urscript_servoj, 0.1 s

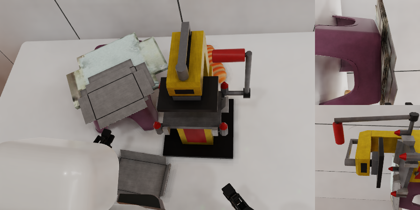R joints -25 86 -154 -62 17 -84 87, 163 -179 200, 76 65 5, 7 -2 -100, 35. L joints 31 -118 -39 -68 -19 -53 107, 300 124 143, 97 -26 -2, 1 -4 100, 22. Camera -1 -197 859, 46 24 -85, 12 -97 -21
servoj([-0.4376, 1.5003, -2.6920, -1.0864, 0.2883, -1.4711, 1.5172]) # right
rq_move(113) # right
servoj([0.5402, -2.0550, -0.6878, -1.1940, -0.3290, -0.9330, 1.8762]) # left
rq_move(164) # left

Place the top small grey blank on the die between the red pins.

servoj([0.5411, -2.1026, -0.6850, -1.1562, -0.3460, -0.9672, 1.8767]) # left
rq_move(163) # left
